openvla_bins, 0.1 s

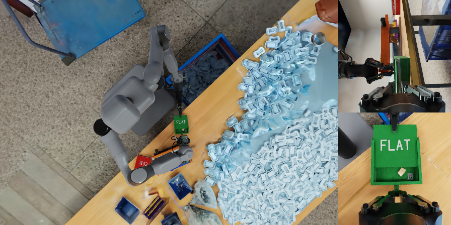R 95 171 1996, -3 -29 96, 100 -8 1, 9. L 83 32 1985, 8 100 3, -1 -3 100, 12. Camera 2011, 1 4 -100

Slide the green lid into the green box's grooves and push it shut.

128 128 128 128 128 128 0 128 122 127 128 128 128 37
